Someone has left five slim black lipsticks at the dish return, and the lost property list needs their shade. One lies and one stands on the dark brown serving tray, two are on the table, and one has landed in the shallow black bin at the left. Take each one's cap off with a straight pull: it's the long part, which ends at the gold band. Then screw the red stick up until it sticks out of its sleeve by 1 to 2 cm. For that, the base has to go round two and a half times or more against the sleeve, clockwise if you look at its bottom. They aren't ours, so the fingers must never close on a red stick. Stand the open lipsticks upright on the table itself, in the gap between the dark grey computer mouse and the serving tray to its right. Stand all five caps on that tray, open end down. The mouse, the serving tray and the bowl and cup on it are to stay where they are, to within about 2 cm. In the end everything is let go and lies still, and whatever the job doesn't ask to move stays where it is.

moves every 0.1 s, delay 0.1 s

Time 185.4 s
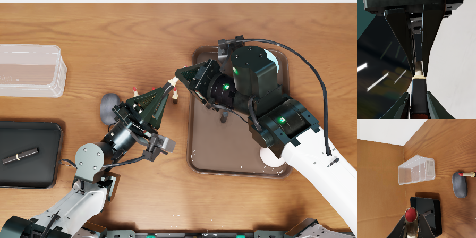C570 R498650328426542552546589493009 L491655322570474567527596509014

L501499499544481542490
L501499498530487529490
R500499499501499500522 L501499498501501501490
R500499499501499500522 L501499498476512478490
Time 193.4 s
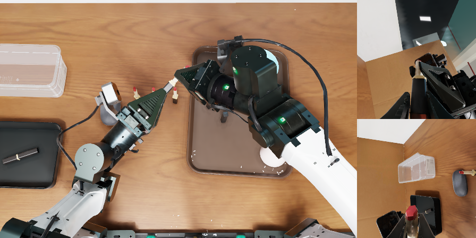C570 R498650327425543551546589493009 L494656320569467564503412452014

L500501500558475555490
L501501500559474555490
L500501500559474556490
L500501500559474556490
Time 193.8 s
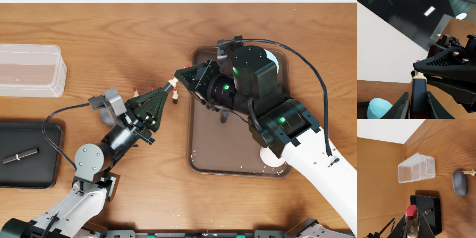C570 R498650327425543551546589493009 L493656321571469563553464423014

L500501500559474556490
L500501501559474556490
L500501501559474555490
L500501501559474555490
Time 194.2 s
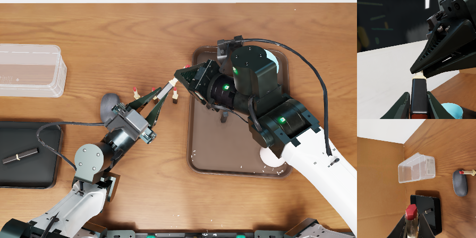C570 R498650327425543550546589494009 L492656322572472564569539440014

L500501501559474555490
L500501501559474555490
L500501501559474555490
L500501501545480543490
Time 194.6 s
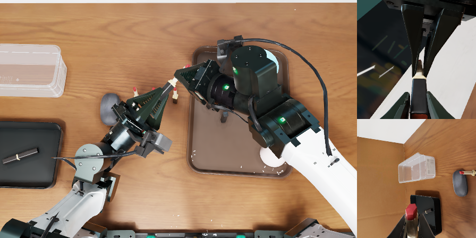C570 R498650327425542550546589494009 L491655322570474566541591492014

L500501501532486530490
R500500500500501500522 L500501501502499502490
R500500500500501500522 L500501501478510479490
R501501500499501500513 L500501501459518462490
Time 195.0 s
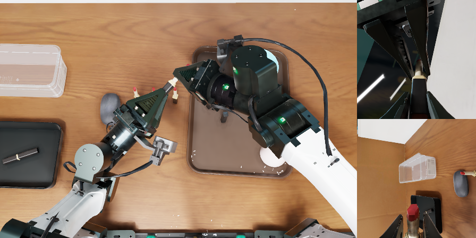C570 R498649328425542551546589495029 L491654322570474567527596509014

L500501501449523453490
L500501501444525449490
L500501501442526446490
L500501501441526445490
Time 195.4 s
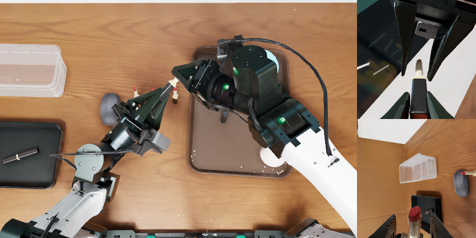C570 R498649328425542551545589494030 L492656322572473564563565458014

L499501502440526445490
L499501502440526445490
L499500502440526445490
L499501502440526445490
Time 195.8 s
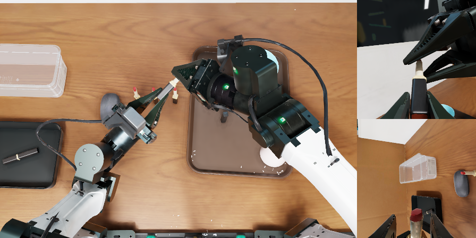C570 R498649328425542551545589494030 L493656321572470563564494424014

L499501502440526445490
L499500501440526445490
L499500501441526445490
L499500501441526444490
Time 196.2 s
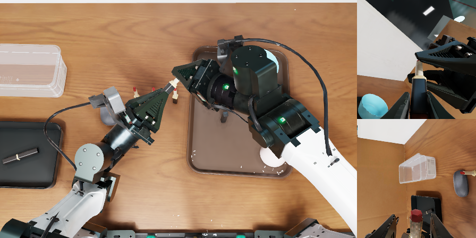C570 R498649328425542551545589493030 L494656319571468563523426437014

L499500502441526445490
R500500500501500500488 L499501502454520457490
R500500500501500500488 L499502502467514470490
R500500500500500500482 L499502502497500498490
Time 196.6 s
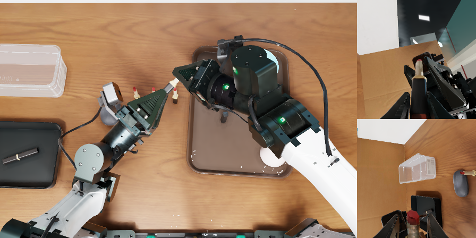C570 R498649328425542551546589493014 L494654319569466565474406479014

R500500500500500500488 L499502502522489521490
L499502502541481538490
L499502502550477547490
L500502502555475552490
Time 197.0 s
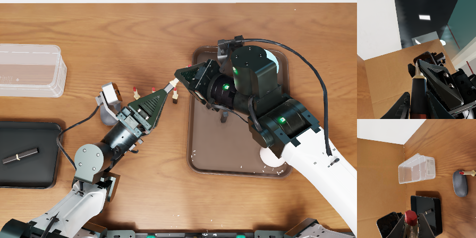C570 R498650328425543551546589493009 L494655319570467564501412453014

L499502502557474554490
L499502502559473555490
L499502502559473556490
L499502502559473556490
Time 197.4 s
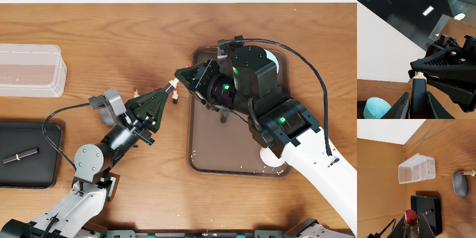C570 R498650328425543551546589493009 L493656320572469562551462423014

L499502502560473556490
L499502503559473556490
L499502503559473556490
L499502503559473555490
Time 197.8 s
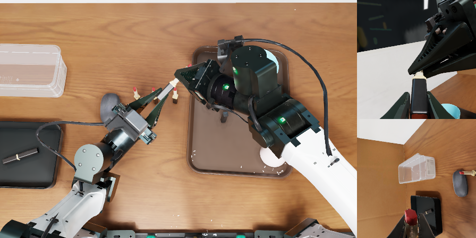C570 R498650328425542551546589493009 L492656321572472563569539438014

L499502503559473555490
L499502503559472555490
L499502503559472555490
L499502503546479543490
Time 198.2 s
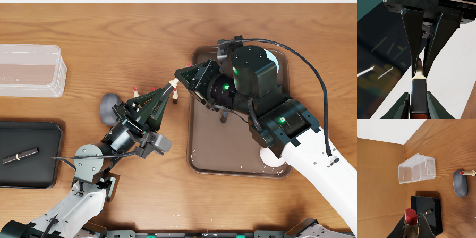C570 R498649328425542551546589494009 L491654321571474565536593498014

L500502502532485530490
R500500500500500500522 L500502502501499502490
R500500500500500500522 L499502502476510479490
R500500499500500500512 L500502502458518462490
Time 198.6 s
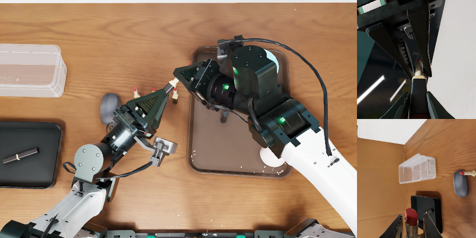C570 R498649328425542551546589494030 L491654321571474566527596509014

R500501499 L500502502448522452490
R500501500 L499502503443524447490
R501501500 L499502502440526445490
L499502503439526444490
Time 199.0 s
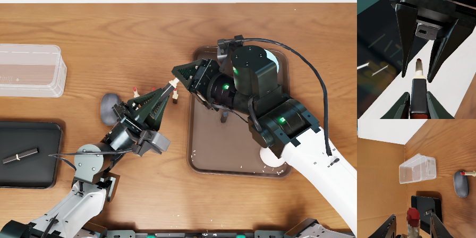C570 R498649328425542551545589494030 L492655321572473564563564457014

L499502502439527444490
L499502502438527444490
L499503503438527444490
L499502503438526443490
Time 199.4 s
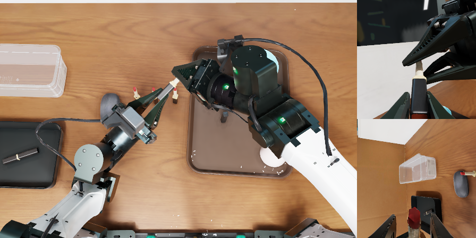C570 R498649328425542551545589494030 L493656320572470562563491423014

L500502503438526444490
L499502503438526444490
L499502503439526444490
L499501502439526443490
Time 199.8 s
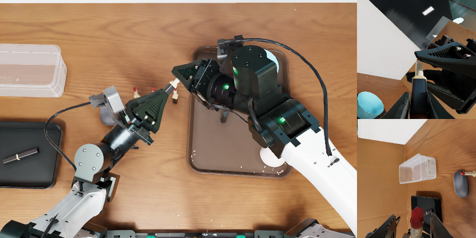C570 R498649328425542551545589494030 L494656319571468563520423439014

L499502503439526443490
L499502503456519459490
L499502502472512475490
L499503502486505487490
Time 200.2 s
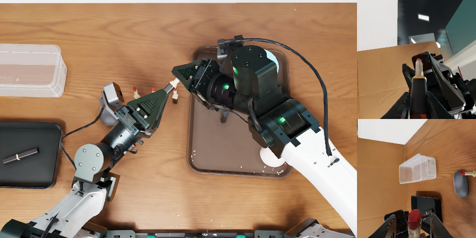C570 R498649328425542551546589494030 L494654318569467564472406481014

L499502503493502493490
L499502503496501497490
L499503503497500498490
L499502502
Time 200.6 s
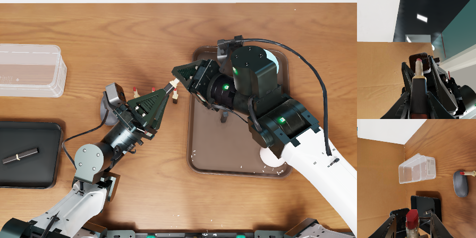C570 R498649328425542551546589494030 L494654318569466564466407488014

L499502502
hold
hold
hold
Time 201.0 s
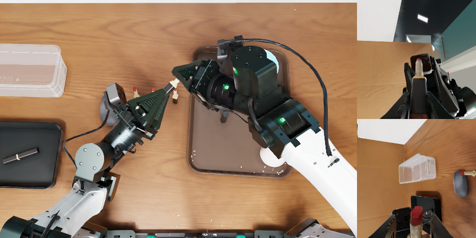C570 R498649328425542551546589494030 L494655319569467565466407488014

hold
hold
hold
hold
hold
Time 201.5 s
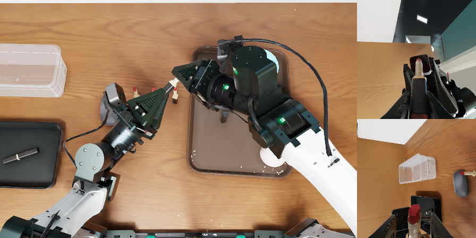C570 R498649328425542551546589494030 L494655319568466565466407488014

R499500500500500500476 L500501500501500502490
R500500500500500500476 L500501500503499503490
R500500500500500500491 L500501500519492518490
L501501500534485533490
